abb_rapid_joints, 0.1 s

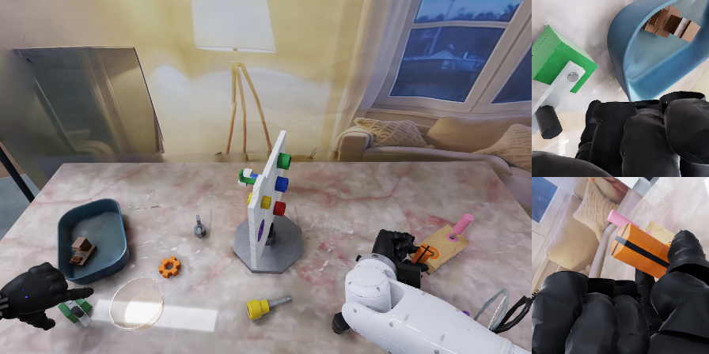R joints -65 -48 25 -91 -123 -5 72, 438 -371 107, -10 -90 -43, -99 12 -2, 20, tips -10 -133 178, -12 -169 181, -18 -134 104, -4 -136 98, 14 -135 95. L joints 33 -4 18 -83 74 -2 42, 349 435 68, -5 -8 -99, 81 -59 1, 64, tips -16 110 201, -8 194 190, 1 131 108, 14 131 99, 30 132 94. Camera 91 -13 720, 71 0 -71, 1 -100 0
T_ROB_R: MoveAbsJ [-65.3,-47.6,25.2,-91.5,-123.2,-5.4,72.0], vmax, fine, tool0;
T_ROB_R: g_MoveTo 19.6;
T_ROB_R: Set_thumb [-10.2,-132.8,178.3];
T_ROB_R: Set_index [-11.7,-168.6,181.1];
T_ROB_R: Set_middle [-17.9,-134.2,104.3];
T_ROB_R: Set_ring [-4.0,-136.0,98.0];
T_ROB_R: Set_little [13.6,-134.6,95.3];
T_ROB_L: MoveAbsJ [33.4,-4.4,17.6,-82.8,74.4,-2.2,42.0], vmax, fine, tool0;
T_ROB_L: g_MoveTo 64.3;
T_ROB_L: Set_thumb [-15.9,110.4,200.7];
T_ROB_L: Set_index [-8.4,194.2,190.2];
T_ROB_L: Set_middle [0.8,130.7,108.3];
T_ROB_L: Set_ring [13.9,130.8,98.7];
T_ROB_L: Set_little [30.1,131.7,94.1];

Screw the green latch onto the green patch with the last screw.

T_ROB_R: g_MoveTo 0.4;
T_ROB_R: Set_thumb [-11.0,-133.2,178.3];
T_ROB_R: Set_index [-12.0,-169.0,181.3];
T_ROB_L: MoveAbsJ [34.1,-6.4,18.0,-80.0,73.7,-1.5,43.0], vmax, fine, tool0;
T_ROB_L: g_MoveTo 66.4;
T_ROB_L: Set_thumb [-15.8,110.5,200.7];
